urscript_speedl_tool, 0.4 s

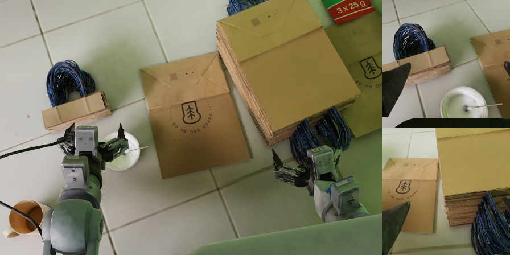R 224 964 232, -25 58 78, 95 -2 32, 101. L -209 978 278, -2 60 80, 100 3 1, 101. Camera 1201, 0 96 26, 100 0 0

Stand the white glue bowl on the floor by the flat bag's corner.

speedl(in_tool([-0.005, -0.051, 0.021, 0.14, -0.02, -0.17]), a=5) # right
rq_move(129) # right
speedl(in_tool([-0.009, -0.015, 0.020, 0.02, -0.32, -0.02]), a=5) # left
rq_move(94) # left
